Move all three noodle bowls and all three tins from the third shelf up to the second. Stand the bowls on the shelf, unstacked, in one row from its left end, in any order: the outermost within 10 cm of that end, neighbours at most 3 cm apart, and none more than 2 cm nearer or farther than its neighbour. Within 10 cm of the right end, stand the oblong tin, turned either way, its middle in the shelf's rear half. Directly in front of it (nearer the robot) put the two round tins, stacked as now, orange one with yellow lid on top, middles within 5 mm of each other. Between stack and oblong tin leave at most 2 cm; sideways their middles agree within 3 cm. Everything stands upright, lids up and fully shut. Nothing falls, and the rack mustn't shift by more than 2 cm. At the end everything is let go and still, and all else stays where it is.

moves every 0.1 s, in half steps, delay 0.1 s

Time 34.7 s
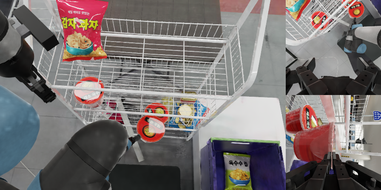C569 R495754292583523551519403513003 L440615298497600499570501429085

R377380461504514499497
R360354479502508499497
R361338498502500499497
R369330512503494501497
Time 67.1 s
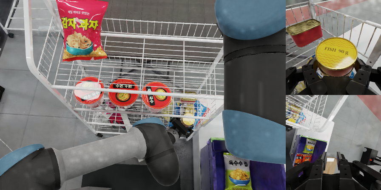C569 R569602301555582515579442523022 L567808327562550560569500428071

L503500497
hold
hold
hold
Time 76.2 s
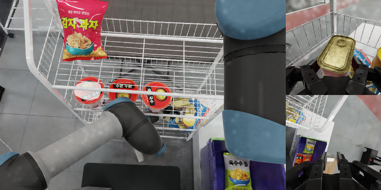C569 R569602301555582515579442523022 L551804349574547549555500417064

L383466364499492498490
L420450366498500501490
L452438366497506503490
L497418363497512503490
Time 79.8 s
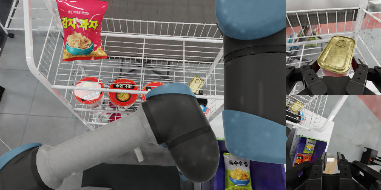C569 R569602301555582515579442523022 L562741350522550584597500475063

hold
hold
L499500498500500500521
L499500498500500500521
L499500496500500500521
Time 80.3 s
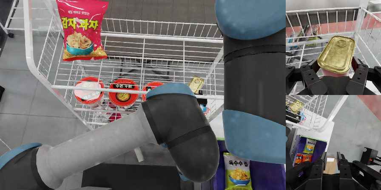C569 R569602301555582515579442523022 L562741350522550584597500475063

L499500496500500500521
L497500493500500500521
L497498488500500500507
L490496465
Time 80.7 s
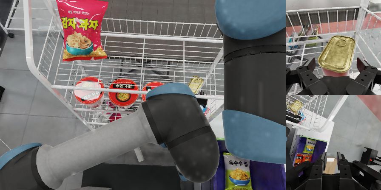C569 R569602301555582515579442523022 L561741350521550584597500475084

L484492444
L493490414502510499500
L506486392502520499500
L503480369501542497500
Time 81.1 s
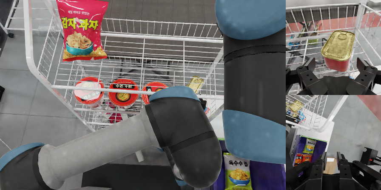C569 R569602301555582515579442523022 L559742344522551583597500474084

L498474352501560497500
L482472337499578498500
L464472325499588498500
L455490330500586500500
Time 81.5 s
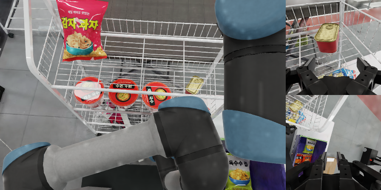C569 R569602301555582515579442523022 L558740327539551577589500454084

L451506341500580500500
L454538365500566500500
L459566387500554500500
L467600418500540500500
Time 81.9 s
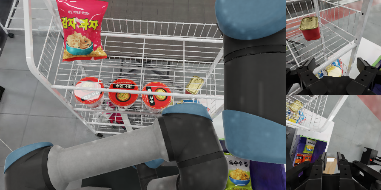C569 R569602301555582515579442523022 L553741308562551559569500428084

L475628443502530499500
L484660476501516497500
L493684503501506497500
L505696535501496497500
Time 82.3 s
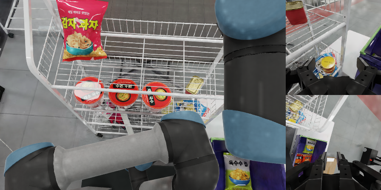C569 R569602301555582515579442523022 L549755300570551550559500419084

L517700558501488497500
L533682577502484499500
L546662587502480499500
L550630586500480500500
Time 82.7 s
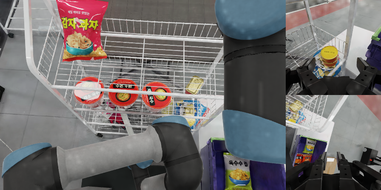C569 R569602301555582515579442523022 L551779306568550553561500421084

L552604580500480500500
L543574564500484500500
L534552551500488500500
L522532534500492500500
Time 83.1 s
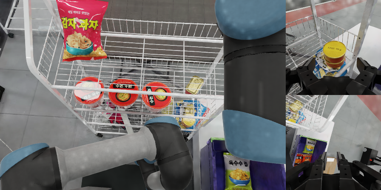C569 R569602301555582515579442523022 L556793315564551558567500426084

L515518522
L509508511
L505502507
L504500505
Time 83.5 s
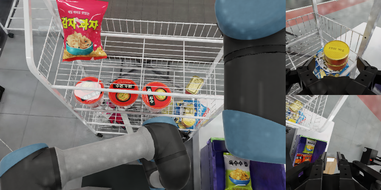C569 R569602301555582515579442523022 L558796318562551560569500428084

L501500504
L501500504
hold
hold
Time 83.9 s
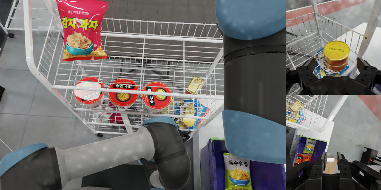C569 R569602301555582515579442523022 L559796318562551560569500428084

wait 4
L506506504500506500500
L511512511500512500500
L522530523501518497500
L535544533501522497500
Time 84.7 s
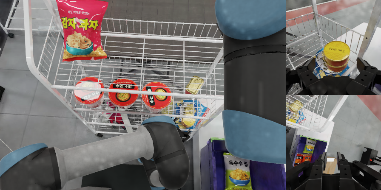C569 R569602301555582515579442523022 L559796319563551559568500427084

L543552537502518499500
L548558539500514500500
L542550535500508500500
L535544529
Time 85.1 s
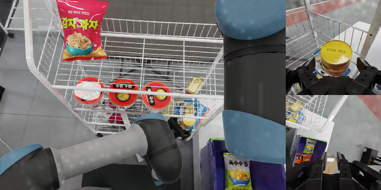C569 R569602301555582515579442523022 L564802323568550554562500422084

L529534523
L522526517
L515518511
L509512507
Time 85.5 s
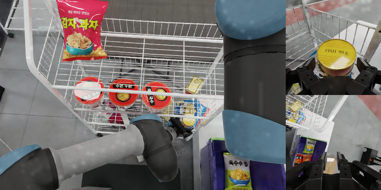C569 R569602301555582515579442523022 L567807326569550553561500421084

L506506504
L503504501
hold
hold
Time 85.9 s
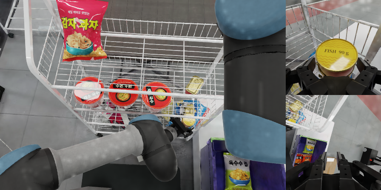C569 R569602301555582515579442523022 L568808327569550553561500421084

hold
hold
L502498499500500500460
L502496499500500500460
L502496499500500500460
